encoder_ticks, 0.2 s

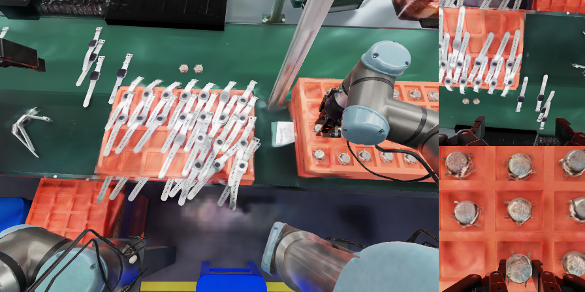R joints 69 -97 130 -125 -89 -109, 412 -316 101, 4 0 -100, -100 3 -4, 35. L joints 73 -127 111 -102 -82 -15, 368 370 416, 49 0 -87, -1 100 0, 88. Camera 76 -5 737, 39 1 -92, 1 -100 -1
2831,949,3525,623,1036,805,35,2882,604,3313,884,1114,1874,88

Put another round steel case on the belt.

2831,931,3510,654,1036,804,10,2882,604,3313,884,1114,1874,88
